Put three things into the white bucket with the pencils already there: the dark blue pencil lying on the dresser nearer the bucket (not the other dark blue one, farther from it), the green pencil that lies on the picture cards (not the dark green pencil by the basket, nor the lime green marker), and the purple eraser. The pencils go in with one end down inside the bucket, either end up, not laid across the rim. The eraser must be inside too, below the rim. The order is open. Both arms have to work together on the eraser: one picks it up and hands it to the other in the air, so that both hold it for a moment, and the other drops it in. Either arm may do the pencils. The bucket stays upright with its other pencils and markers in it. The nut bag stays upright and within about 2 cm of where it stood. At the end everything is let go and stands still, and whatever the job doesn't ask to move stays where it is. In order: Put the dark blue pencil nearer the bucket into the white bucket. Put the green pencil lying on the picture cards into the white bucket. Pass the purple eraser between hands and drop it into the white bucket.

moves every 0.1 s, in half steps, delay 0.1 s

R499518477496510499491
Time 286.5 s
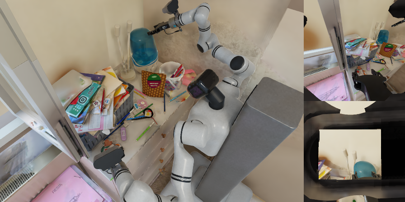C551 R501673520429556543551498586066e575676491 L459706348461560570588501548066e524697292

R498538453493518496491
R495530458496510494494
R496528459495512496486e486494491
R499538451491520495487e479492487
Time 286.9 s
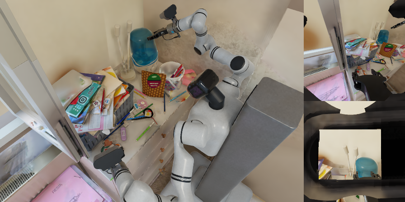C551 R501679513435560548560501580055e571677488 L459706348461560570588501548066e524697292

R499540445494516494493
R497538444493518496487
R496544440492520493488
R496542440492518493492
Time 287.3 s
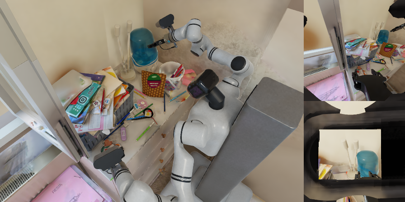C551 R501688502445565553572504569037e565675484 L459706348461560570588501548066e524697292

R500536448494518494488
R501536446492520493489
R499536443492516491493
R502534442492516493493
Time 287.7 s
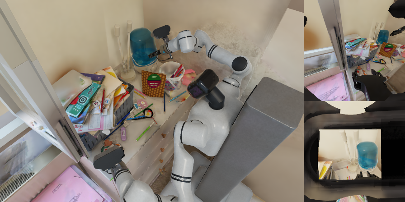C551 R501697491457571556582505557023e560667481 L459706348461560570588501548066e524697292

R504536436490518493494
R505532439490516491500
R511536440492514493500
R516542442491514495500
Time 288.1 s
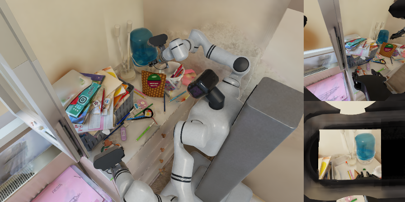C551 R503705479469577555590505544017e554662473 L459706348461560570588501548066e524697292

R518544443492514493500
R512526464496508494500
R514528464497506497500
R520540458494512498500e488496477
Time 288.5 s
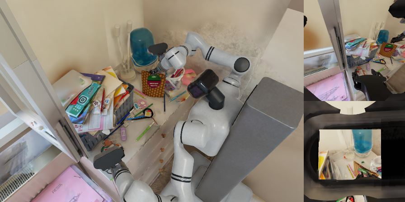C551 R506712470476581554594505534017e550662467 L459706348461560570588501548066e524697292

R522550446492512493500e486500472
R511528466495506496500
R513530466495506496500
R520540458495512496500
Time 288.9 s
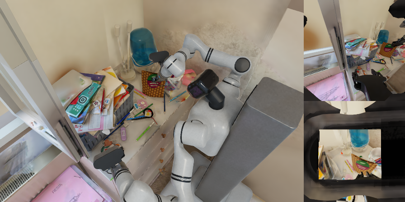C551 R509720462482584552596504526017e548662463 L459706348461560570588501548066e524697292

R523550449493512496500e488502471
R515532467495506496500e494482486
R512528468495506496500
R519538462494514498500
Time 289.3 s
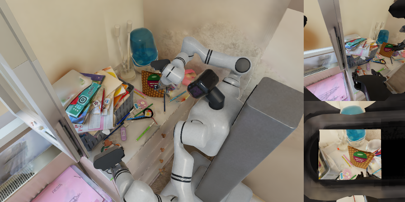C551 R513728454488586550598503518017e546663459 L459706348461560570588501548066e524697292

R525552447493512496500
R515532467497506497500e493488481
R514532469495506496500e495482484
R516536463494512498500
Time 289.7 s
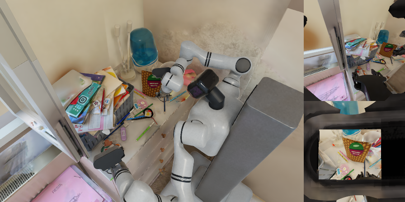C551 R517736446494588547600502509017e544665454 L459706348461560570588501548066e524697292

R520546456494512498500
R517534468495506496500
R511532485497504497500e498496493
R508534494e500494500
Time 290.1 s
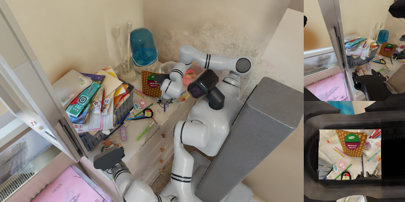C551 R520743440499590544600501502017e543667450 L459706348461560570588501548066e524697292

R504526495498502499500
R503522497
R504522499498504499500
R504518499
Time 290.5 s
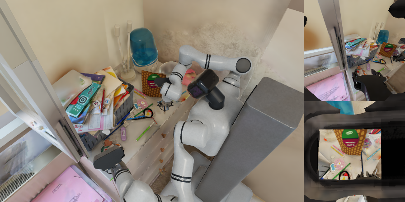C551 R521749439500590543600500500017e543668450 L459706348461560570588501548066e524697292

R503516499
R503516497
R503516497498502499500e500498500
R503514499e500494500
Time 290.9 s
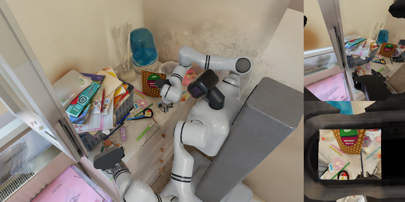C551 R522752439501590543600500498017e543669450 L459706348461560570588501548066e524697292

R500504500
hold
hold
hold
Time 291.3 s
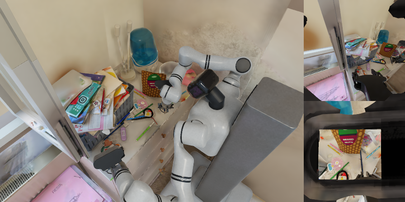C551 R522753439501591542600500498017e543669451 L459706348461560570588501548066e524697292

R499516508
R499528516
R501530517
R501524511
R501522509
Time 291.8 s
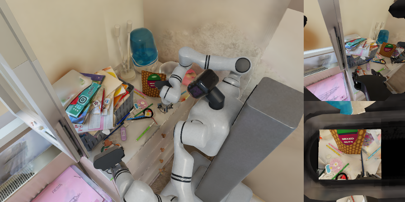C551 R522758442501591542600500497017e544671452 L459706348461560570588501548066e524697292

R500518506
R500516506
R500514506
R502514507
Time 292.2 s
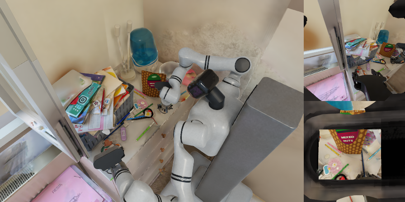C551 R522761443501591542600500498017e544673453 L459706348461560570588501548066e524697292

R501512504
R502510501500498500493
R500508500500498500493
R503504499500500500487
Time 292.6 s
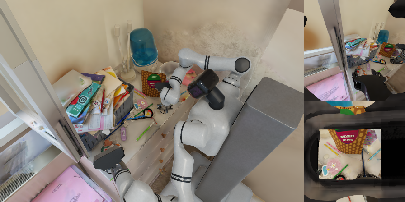C551 R522763444500591542600500498012e545674454 L459706348461560570588501548066e524697292

R500502500500500500490
hold
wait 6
R508482488494500498496
R514462477487498496496
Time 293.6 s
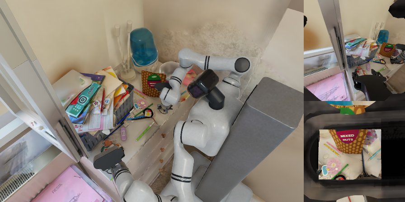C551 R522763443501591542600500499005e545673455 L459706348461560570588501548066e524697292

R519442475477494495496
R523434476469492492496
R524432485471486491496
R525434489475480494496
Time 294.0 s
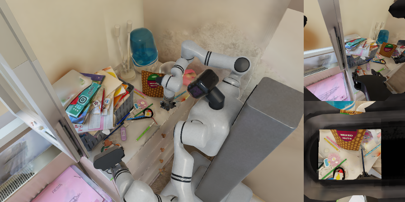C551 R527752437504597525600495506005e548668463 L459706348461560570588501548066e524697292

R523438493478474495496
R522440497481472494496
R523442501483470494496
R523444505484470497496
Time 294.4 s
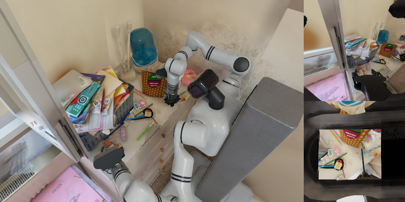C551 R532739435505599510596492528005e553662472 L459706348461560570588501548066e524697292

R525446512487468496496
R525446519489468494496
R528446524489468494496
R529448528489468494496
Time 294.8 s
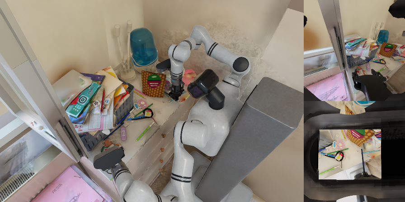C551 R537728437508600501585493553005e558658478 L459706348461560570588501548066e524697292

R531448533490470493496
R531448535490468493496e536460524
R532448538492468493496e541454524
R531448541494470494496
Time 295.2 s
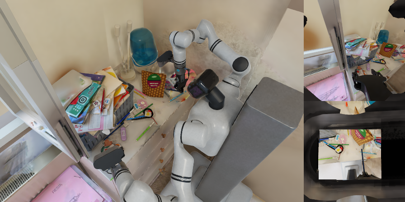C551 R544718443514599496568494573005e565653483 L459706348461560570588501548066e524697292

R530450543494468494496
R530452545492466493496
R524460541494472494496e531460508
R520468536496476494496e530456503
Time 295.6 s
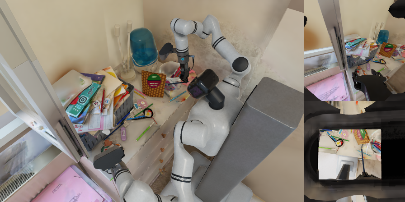C551 R550709452521598494546495589005e570648486 L459706348461560570588501548066e524697292

R506478521498488499496
R502490507
hold
hold
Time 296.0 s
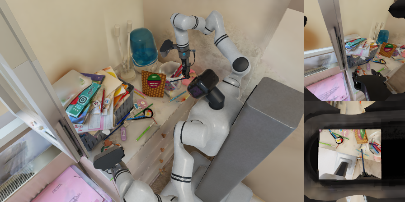C551 R551706456522597494539496592005e573644487 L459706348461560570588501548066e524697292

R506488514501490498496
R512478529497480497496
R512474546497472497496
R513472557497466495496e522464497
R513476563500468494496e526454492
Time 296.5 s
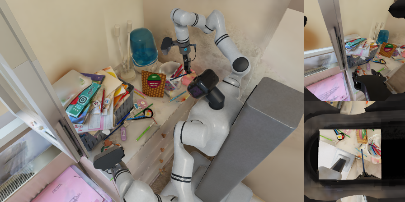C551 R554702463527596496521498598005e574642486 L459706348461560570588501548066e524697292

R505474563499468497496
R501480568499466497496
R500486571501466496496
R496490570503468499496
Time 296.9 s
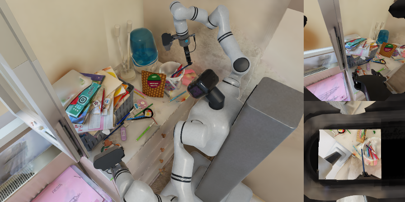C551 R555698477530595502493500600005e578635485 L459706348461560570588501548066e524697292

R494492570503468499496
R496494545503482499496
R496496545501482498496
R493496561501468498496e501484490
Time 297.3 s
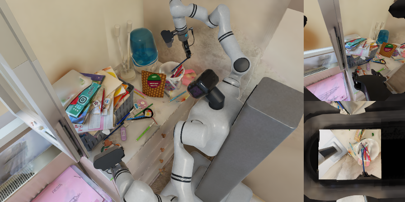C551 R555697489530595509473500596005e578634484 L459706348461560570588501548066e524697292

R497498543503482499496e504480489
R487504540503480499496
R482514557501468496496
R490512539503482497496
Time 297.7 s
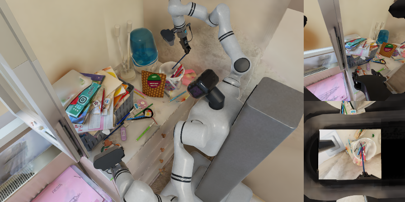C551 R553698500530594516453500588005e577632483 L459706348461560570588501548066e524697292

R486532510504494493496
R475554500506492489496e461516485
R475556498506492489496e461516483
R473552487505494491496
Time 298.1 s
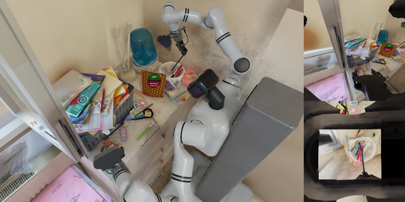C551 R550705504535591522447500585005e572636482 L459706348461560570588501548066e524697292

R475554481505498491496
R476552482505498491496
R487530489504498495496
R488524492504498495496
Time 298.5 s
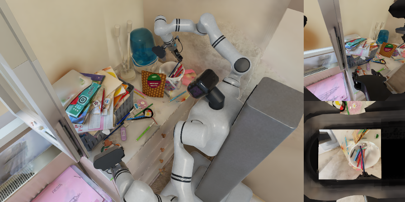C551 R545715501539588525446500584005e564641478 L459706348461560570588501548066e524697292

R488524492504500495496
R487526489
R490520493501498496496
R493516496
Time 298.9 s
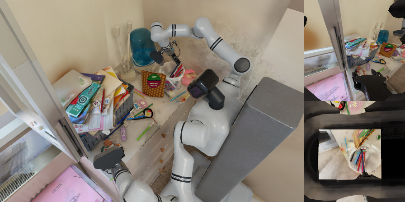C551 R543720500542587527446500584005e560645476 L459706348461560570588501548066e524697292

R493514496503500497496
R493512496
R492512493
R493512496503500499496
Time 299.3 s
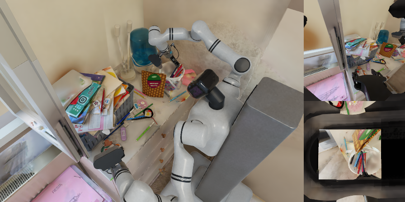C551 R542723499544586528446500584005e557648474 L459706348461560570588501548066e524697292

R494508498
R496504499501498498515
R498500499500498500515
R498500499500500500512
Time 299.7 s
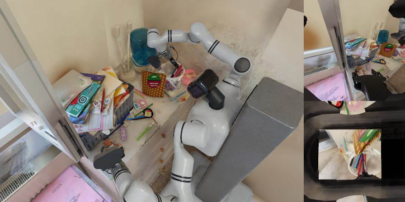C551 R542725498545585528446500584012e556649473 L459706348461560570588501548066e524697292

hold
hold
hold
hold
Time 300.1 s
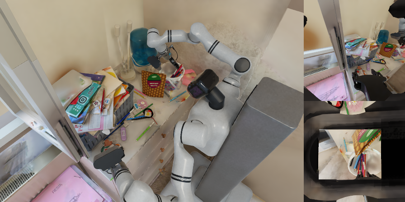C551 R541725498545585528446500584019e556649473 L459706348461560570588501548066e524697292

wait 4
R495474488499498502500
R490448478496498505500
R486458453491498514500
R487478437488496519500
R489486431486494518500
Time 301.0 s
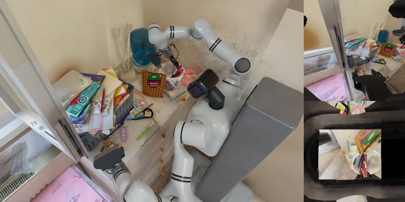C551 R540718491539588526445500583019e558643473 L459706348461560570588501548066e524697292

R487492435486494518500
R484496432485494520500
R486498432485496520500
R478506436485494520500
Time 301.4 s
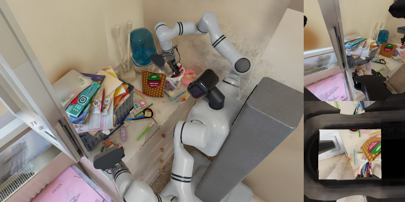C551 R537716477525595518441500581019e565638477 L459706348461560570588501548066e524697292

R472514438483494520500
R471516440484496518500
R464528457486496518500
R456542467485494520500
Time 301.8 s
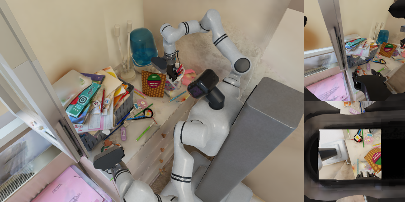C551 R530719464511599509438500578019e568638480 L459706348461560570588501548066e524697292

R454548475486496518500
R452550478484496518500
R453552483484496518500
R454554485486496518500
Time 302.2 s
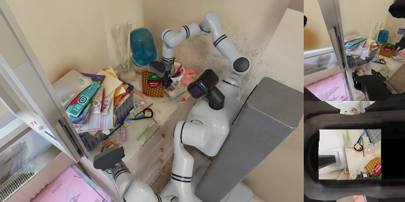C551 R520729459497600498435499576019e570643484 L459706348461560570588501548066e524697292

R474532490492498512500
R476534490490498511500
R459546489486496517500
R459552491486498517500
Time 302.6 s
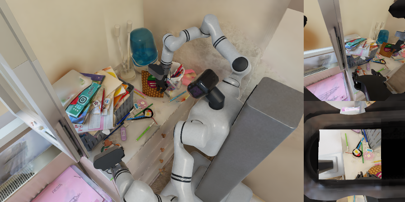C551 R513737457486599490433498574019e572650487 L459706348461560570588501548066e524697292

R475536492491500510500
R483530493494500504500e500538506
R483532493496498505500e499538504
R488532492496498505500
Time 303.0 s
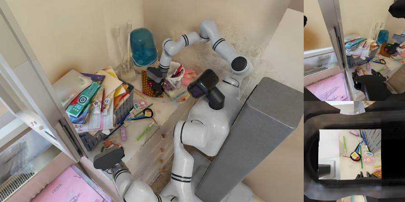C551 R507745456479597485432497573019e572657490 L459706348461560570588501548066e524697292

R490526493
R493522496497500503500
R493516496
R494514498
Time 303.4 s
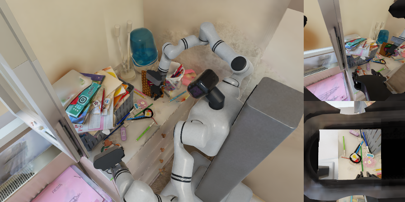C551 R505750454477596483431496573019e572662490 L459706348461560570588501548066e524697292

R493514496497500501500
R492514498
R494514498497500501500
R499508497
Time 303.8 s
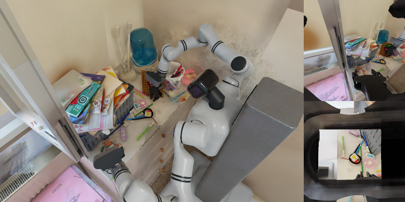C551 R503752454476595482431496572019e571664490 L459706348461560570588501548066e524697292

R502504501
hold
hold
R493518496
R488532492
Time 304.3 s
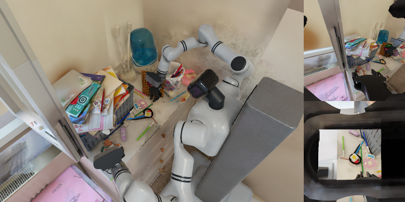C551 R503753454475595481431496572019e571665490 L459706348461560570588501548066e524697292

R491532489500498500500
R493524489
R494520494
R495518496
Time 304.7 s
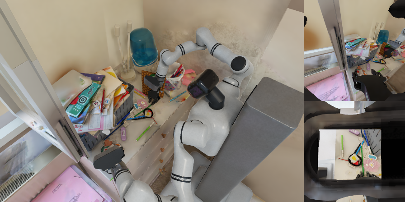C551 R501759452475595481430496572019e569668488 L459706348461560570588501548066e524697292

R497516497
R497514495
R497514497
R499512497
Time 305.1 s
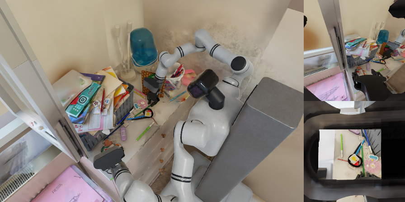C551 R500762451475595481430496572019e568670487 L459706348461560570588501548066e524697292

R500508500500500500490
R500508500500500500490
R500506500498500499484
R502502501498500499490
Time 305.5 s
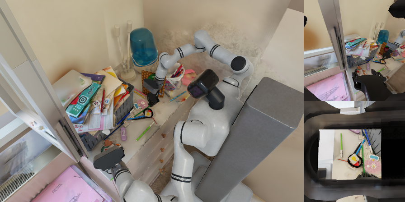C551 R500763451475595481430496571008e568671487 L459706348461560570588501548066e524697292

hold
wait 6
R508478501503510497496
R516456501504520495496
R522422516509512492496
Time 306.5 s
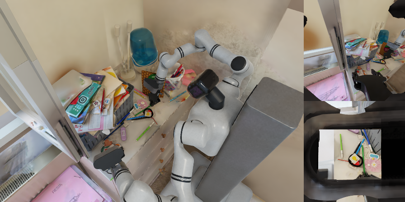C551 R502761451477596482435498576005e568668487 L459706348461560570588501548066e524697292

R532402531511502485496
R534390532511498487496
R536390531510498489496
R538392531509498490496
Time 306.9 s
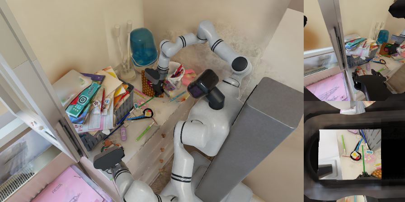C551 R510742456487599489437500578005e569655487 L459706348461560570588501548066e524697292

R538390531511498493496e514448494
R540394538511496491496e511454491
R543400543512496489496
R545404550513496485496
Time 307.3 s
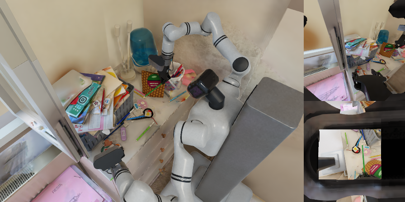C551 R519721463495600496435500576005e571644485 L459706348461560570588501548066e524697292

R545406555516496484496
R541426555515498486496
R538442552514496488496
R519468531509498492496
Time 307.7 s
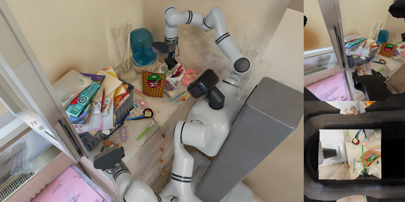C551 R529704474506600506432500574005e572636482 L459706348461560570588501548066e524697292

R501488509
hold
hold
hold
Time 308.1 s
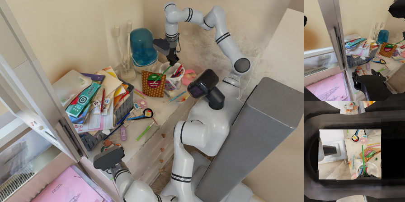C551 R531701477508599508432500574005e572634480 L459706348461560570588501548066e524697292

R514484523506500496496
R528470545512498489496
R519478531509500492496
R519480531509500492496
R531474548511498487496e501476484
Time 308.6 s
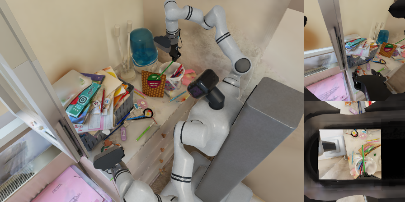C551 R535697483514598514431499573005e571632479 L459706348461560570588501548066e524697292

R535470555513500485496e502474480
R517476531508502494496
R522484535509500492496
R533486553513500487496
